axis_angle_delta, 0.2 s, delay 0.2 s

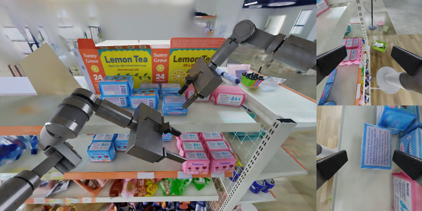R 564 -115 437, 12 50 -86, 99 4 16, 94. L 342 -69 384, 5 -79 -61, -100 -1 -8, 93. Base. Head 0 33. Camera 55 0 733, 84 0 -55, 0 -100 0

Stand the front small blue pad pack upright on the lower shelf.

right position: 1.9 -2.6 -0.8; rotation: 0.80 0.58 0.13 17.2; gripper: 9.4
left rotation: -0.84 -0.49 -0.23 0.1
base: 0.0 0.0 0.0
